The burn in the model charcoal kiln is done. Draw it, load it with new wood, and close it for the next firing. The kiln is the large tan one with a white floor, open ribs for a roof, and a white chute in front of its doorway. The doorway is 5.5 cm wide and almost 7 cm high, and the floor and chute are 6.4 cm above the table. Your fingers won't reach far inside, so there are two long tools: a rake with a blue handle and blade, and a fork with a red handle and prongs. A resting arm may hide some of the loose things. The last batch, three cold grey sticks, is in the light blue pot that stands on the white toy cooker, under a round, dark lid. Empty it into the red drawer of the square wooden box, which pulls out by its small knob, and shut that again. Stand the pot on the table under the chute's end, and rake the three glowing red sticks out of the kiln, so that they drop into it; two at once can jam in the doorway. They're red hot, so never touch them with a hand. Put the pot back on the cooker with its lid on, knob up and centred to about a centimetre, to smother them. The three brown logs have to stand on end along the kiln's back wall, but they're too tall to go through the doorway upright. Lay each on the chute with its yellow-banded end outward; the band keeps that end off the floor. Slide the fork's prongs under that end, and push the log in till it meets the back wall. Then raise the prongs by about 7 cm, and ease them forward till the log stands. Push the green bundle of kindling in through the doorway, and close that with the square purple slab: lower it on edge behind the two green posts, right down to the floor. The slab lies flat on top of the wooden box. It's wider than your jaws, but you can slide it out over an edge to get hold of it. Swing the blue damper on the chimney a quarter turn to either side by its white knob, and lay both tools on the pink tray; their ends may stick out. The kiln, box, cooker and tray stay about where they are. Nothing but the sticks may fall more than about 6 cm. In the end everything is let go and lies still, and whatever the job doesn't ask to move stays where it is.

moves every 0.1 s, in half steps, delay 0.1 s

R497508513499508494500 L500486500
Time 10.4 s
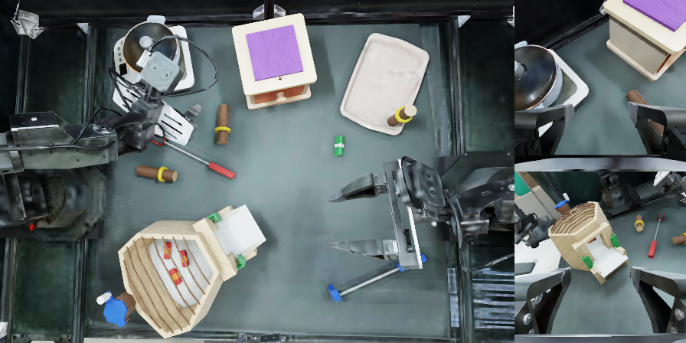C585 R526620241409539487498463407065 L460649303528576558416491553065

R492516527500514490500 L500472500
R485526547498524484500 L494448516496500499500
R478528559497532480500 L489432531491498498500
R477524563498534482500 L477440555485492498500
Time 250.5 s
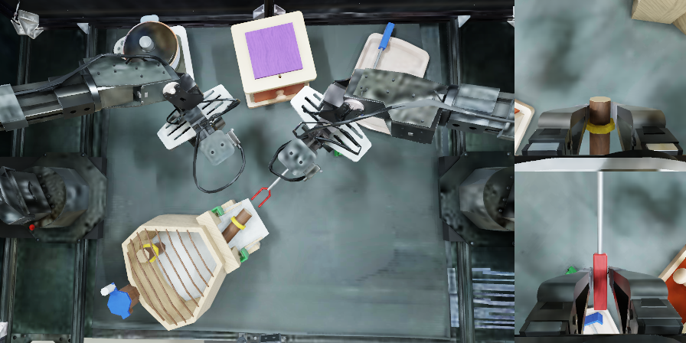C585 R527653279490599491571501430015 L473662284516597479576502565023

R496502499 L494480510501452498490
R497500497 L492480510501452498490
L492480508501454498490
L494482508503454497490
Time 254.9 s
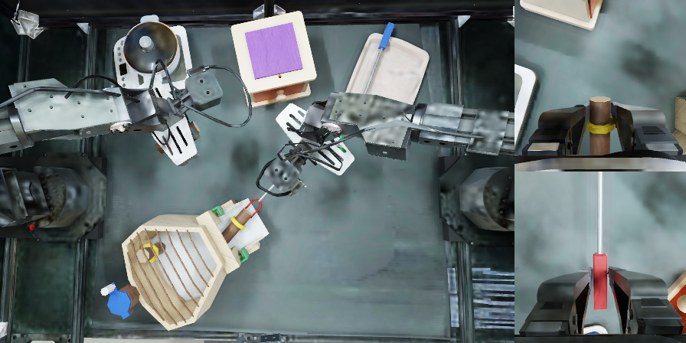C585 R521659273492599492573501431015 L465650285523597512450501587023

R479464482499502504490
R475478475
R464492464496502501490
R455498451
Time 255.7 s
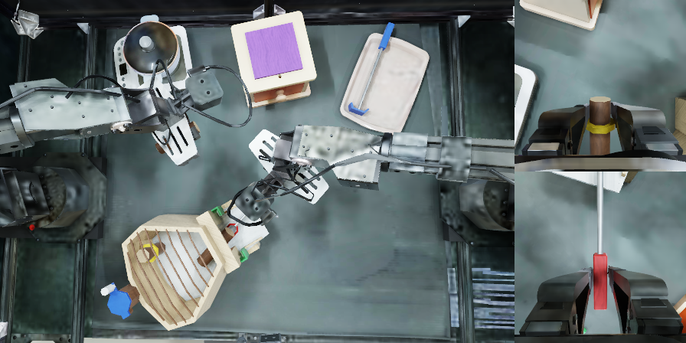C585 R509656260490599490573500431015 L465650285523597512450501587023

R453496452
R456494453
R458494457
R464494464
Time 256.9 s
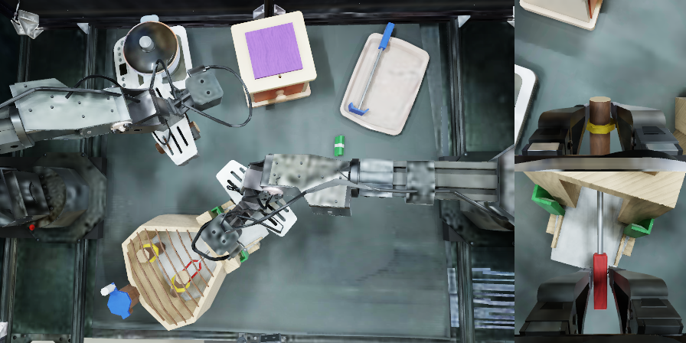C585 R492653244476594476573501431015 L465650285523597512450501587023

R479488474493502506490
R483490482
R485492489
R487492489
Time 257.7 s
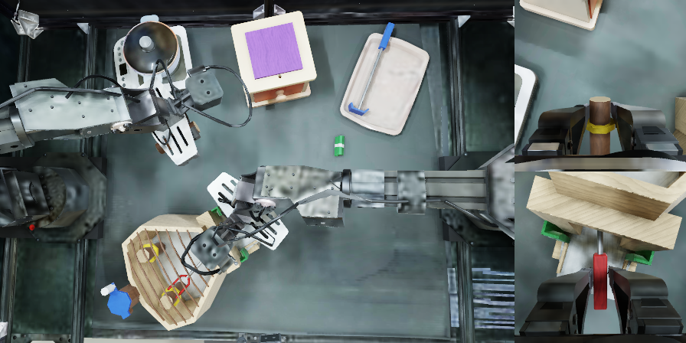C585 R489653238474593473573500432015 L465650285523597512450501587023

R539482550506504499490
R548486562511504493490
R558492568516504488490
R543492551512504491490
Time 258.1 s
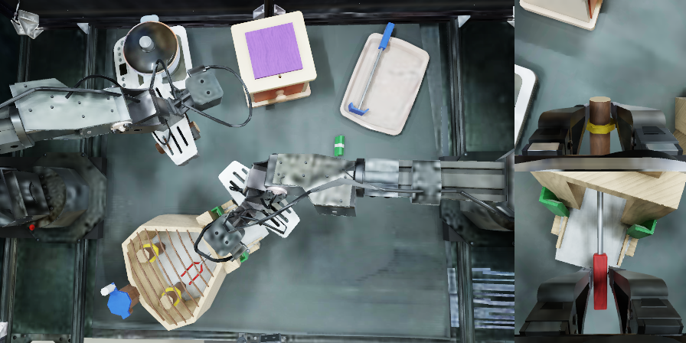C585 R496653246479595478573501432015 L465650285523597512450501587023

R545492551510502491490
R553492557510502491490
R554492559510502491490
R557490564509504494490
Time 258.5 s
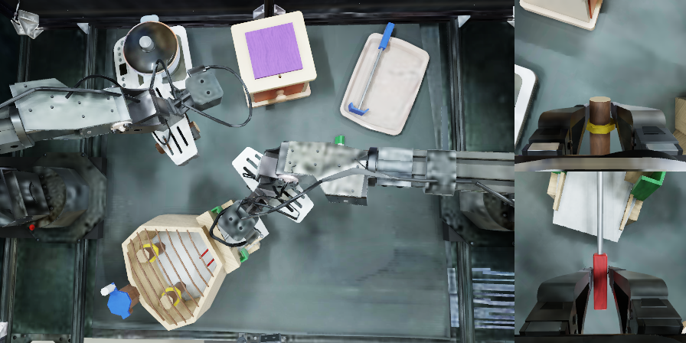C585 R502654253484597484573500432015 L465650285523597512450501587023

R559488566507502496490
R557488562506502499490
R559488564504504499490
R563488563503504497490
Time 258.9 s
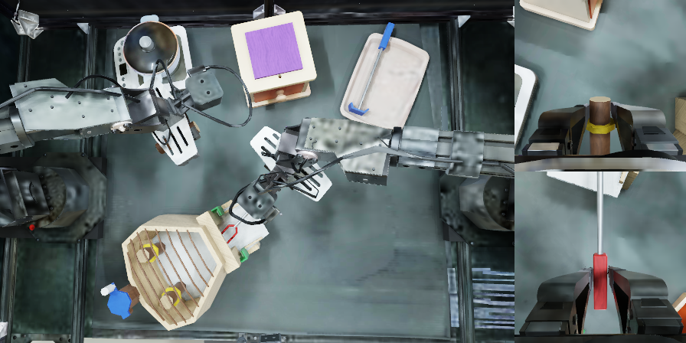C585 R511654263487598487573501432015 L465650285523597512450501587023

R555488554
R560484545 L505488497
R570476532502504500490 L511474493
R571480497502508500490 L522460488
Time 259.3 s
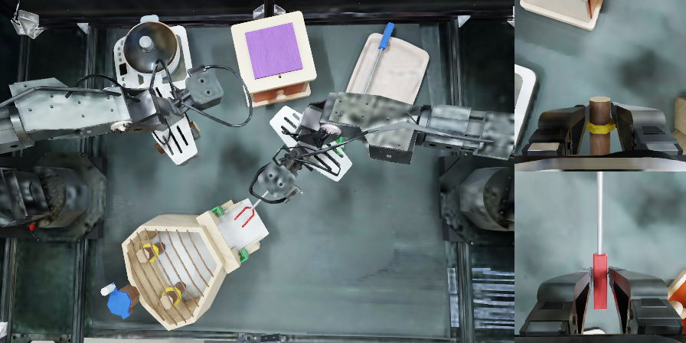C585 R521652271488599489573501431015 L465649285522597512450501586023

R568488465500510498490 L533452482
R562496441500510498490 L540450478
R544500452500506498490 L529466485
R546500452500508500490 L538470480
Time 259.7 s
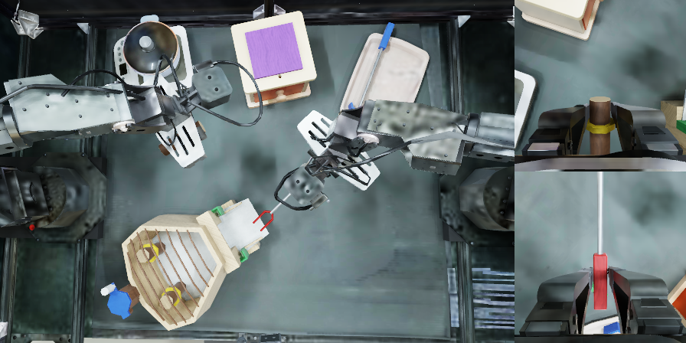C585 R530650266488599489570501428015 L470642283523597512449501586023

R553500448500510498490 L550466475
R561498438500510498490 L562460466
R545502456 L545470474
R545502456500506500490 L546474476
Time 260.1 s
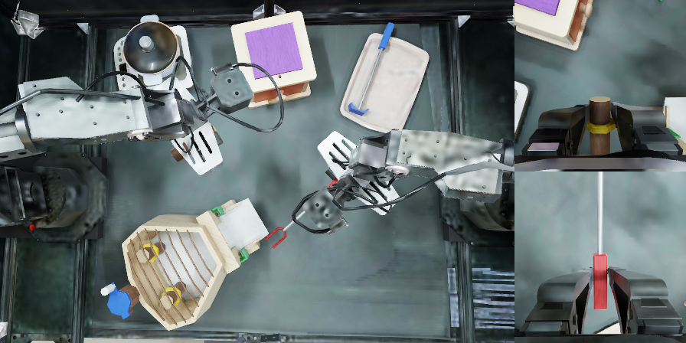C585 R537649257488599490566500425015 L478637279523597512449501586023

R552504452500510498490 L553470474
R559500440500510498490 L566466467
R545502456501506498490 L547474472
R545504458501506498490 L547474472
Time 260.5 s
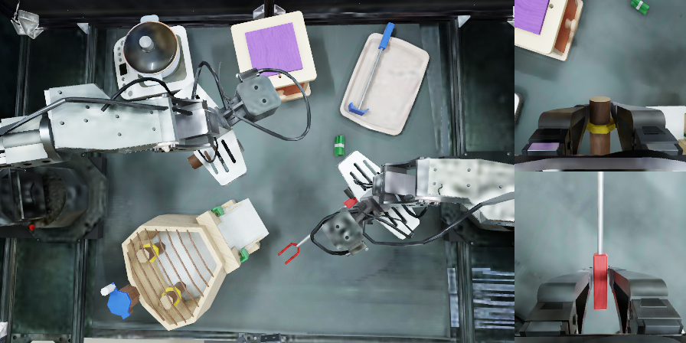C585 R545649248487599490563500422015 L487633275522597512450501586023

R552504452501508498490 L553470473
R559502440500510498490 L564466466
R545506456 L546472470
R545506458501506498490 L540484463
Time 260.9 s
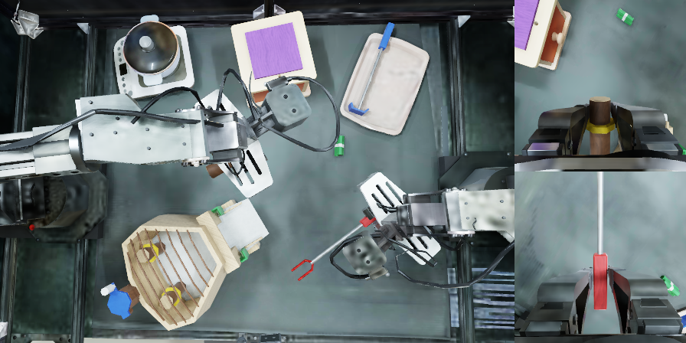C585 R552648239486599490559501419015 L496629271522597512450501586023

R553506454501508496490 L541492457
R562506441501508496490 L548494445
R546506460 L535494456
R545508464501504496490 L518512454
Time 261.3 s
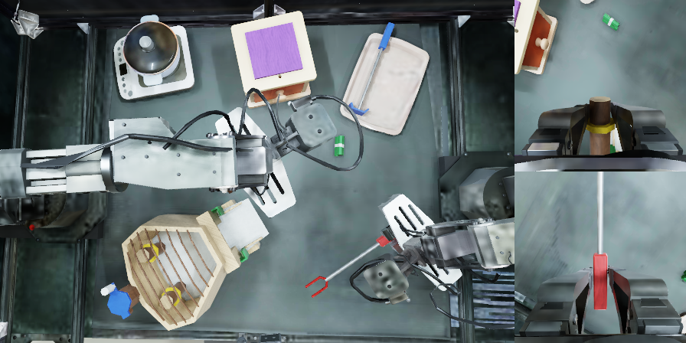C585 R559647230486599491555500417015 L503629264522597512450501586023

R548508461501508496490 L506530449
R553508454503506495490 L502542440
R544508462503504495490 L494554435
R537510474 L490560436
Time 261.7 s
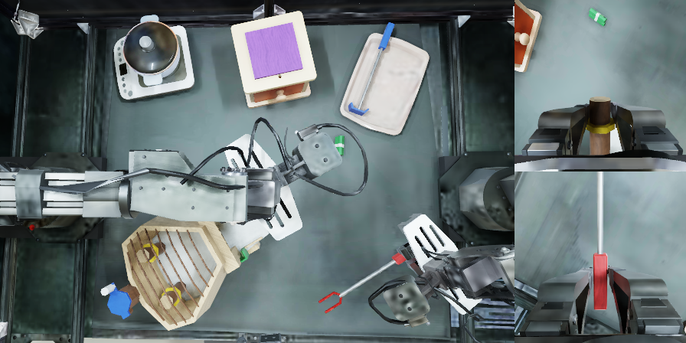C585 R566647222486599491552499415015 L505635255523597512449501586023

R529510485503504497490 L488558443
R521510493 L491536463
R513510501 L491532473
R508512506 L491534480
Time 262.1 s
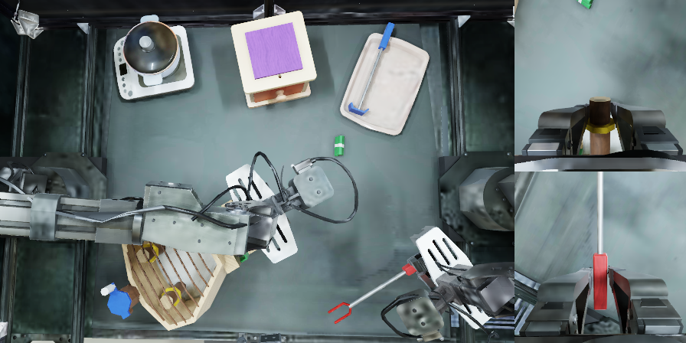C585 R570646218486599491551499414015 L504643247523597512450501586023

R506512509 L493534481
R506510507 L493528479
R506510507 L492524483
R506510507 L493514487
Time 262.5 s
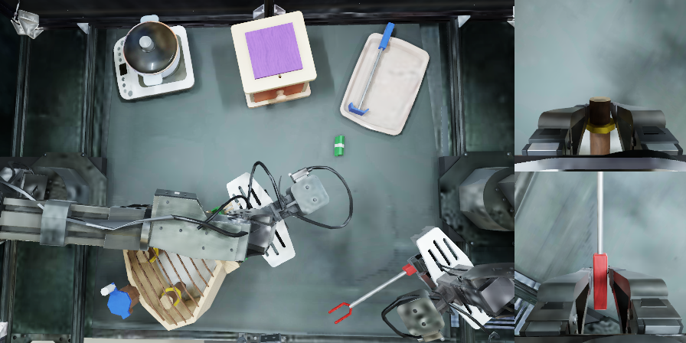C585 R570646218486599491551499414015 L504649244523597512449501586023

R506510507 L494512493
R506510507 L495512495
R506510507 L495516495
R506510507 L495516495
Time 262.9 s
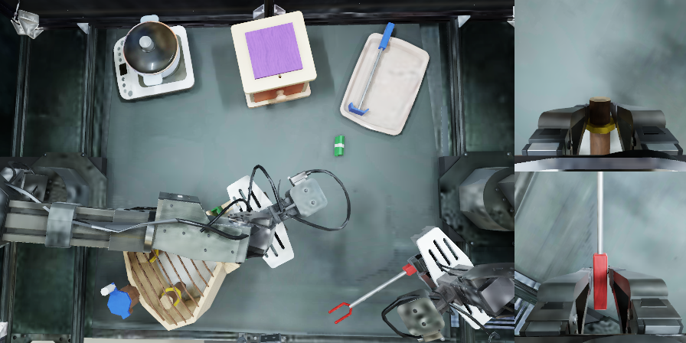C585 R570646219486599491551499414015 L504652244523597512449501586023

R503508505 L495516495
R503506503 L493510496
R502506501 L493502496
R500504502 L495500495
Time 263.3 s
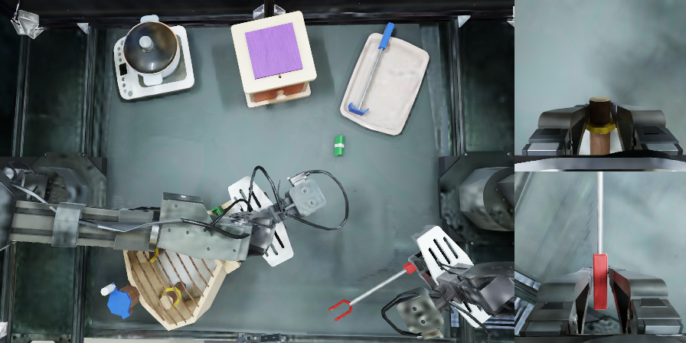C585 R570647219486599492551500414015 L503654244523597512449501586023

R500504502 L495500495
R500504502 L495500495
R500504502 L495498495
R502504501 L493498496
R500504502 L493498496
R500504500 L497494497
R500504500 L497494497
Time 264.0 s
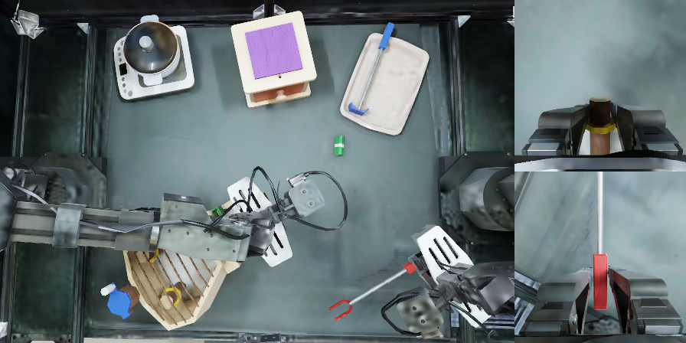C585 R571647219487599492551500414015 L503655244522597512450501586023

L497494497
L497494497
L497494497
L483492488501504496490
L470490477501506496490
L462490470501506496490
L460494473
L462498479
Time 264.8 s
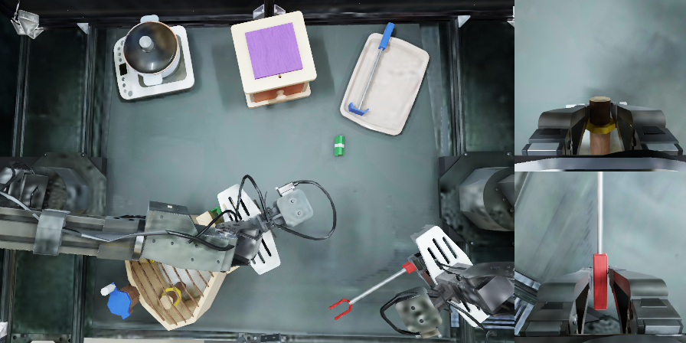C585 R571648219487599492551500414015 L498655240523596512452501588023

L463502482
L474512488
L482524494500500502490
L491516498
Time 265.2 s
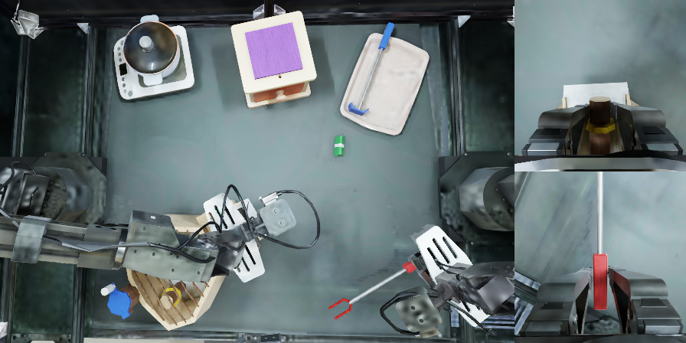C585 R571648219487599492551500414015 L492658237524596512452501588023

L496510501
L498506500
L498506500
L498506500502500501518
L498506500502500501518
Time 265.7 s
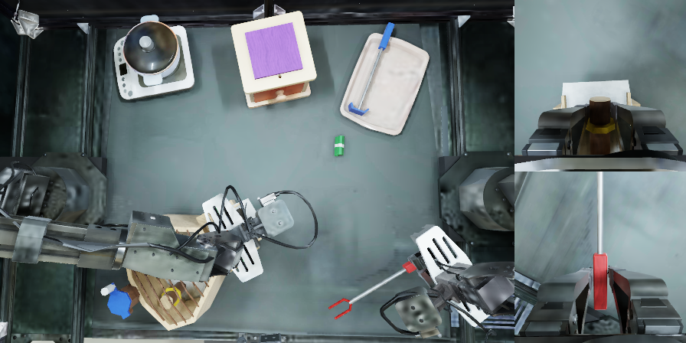C585 R571648219487599492551500414015 L492658237524596512452501588024

L498506500500500502515
L498504500
L498504500
L498504500
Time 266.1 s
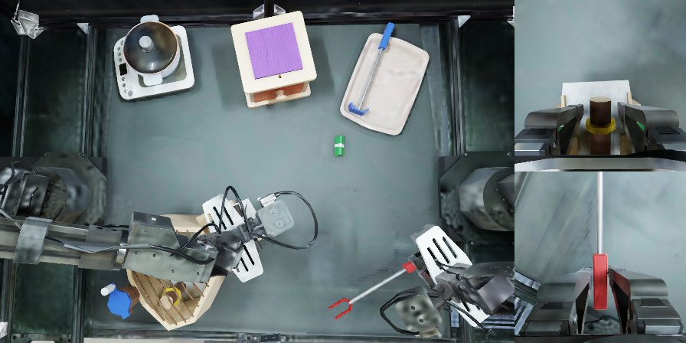C585 R571648219487599492551500414015 L492658237523596513452500588040

L498504500
L508480506500500498500
L520456514499500496500
L529440532500506498500
L533430552500512500500
L526446574503522505500
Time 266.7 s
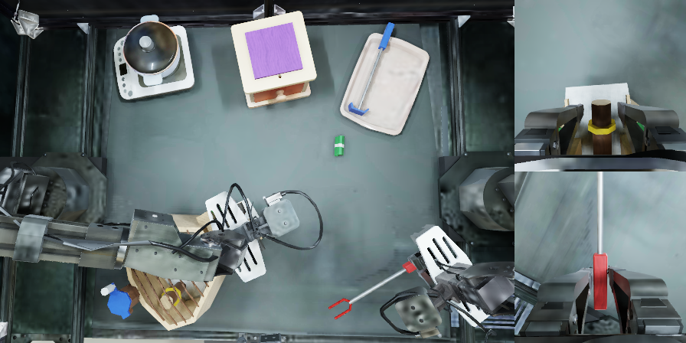C585 R571648219487599492550500414015 L493654239522597512456499590040

L519464586504530509500
L513478561503520505500
L511482561504520507500
L512480567504528509500
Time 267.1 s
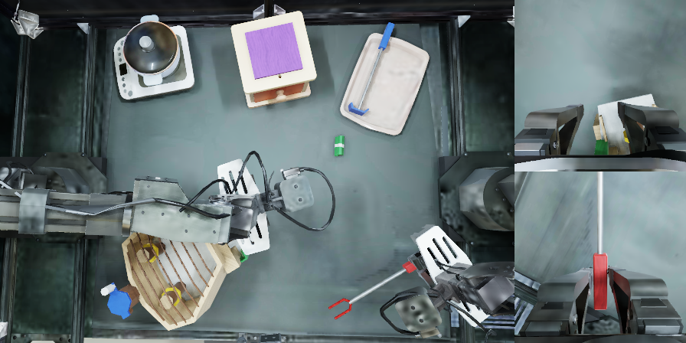C585 R571648219487599492550500414015 L496650251518598512471494595040

L511482555501522506500
L510482567502520508460
L512478573504530509460
L510482555503522505474
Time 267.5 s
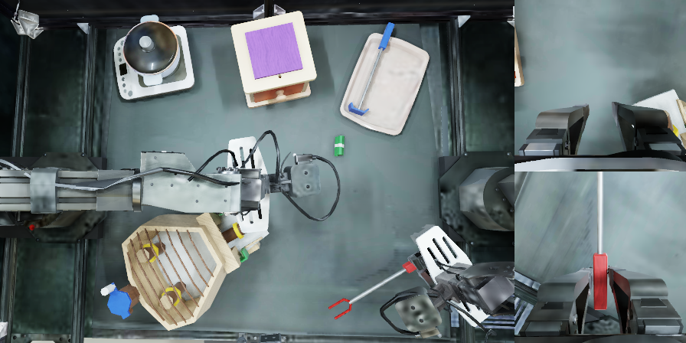C585 R571648219487599492550500414015 L496648260513598511489490599016

L509480562503522505494
L509478572504530509500
L510480555503522505500
L510480564503520505500
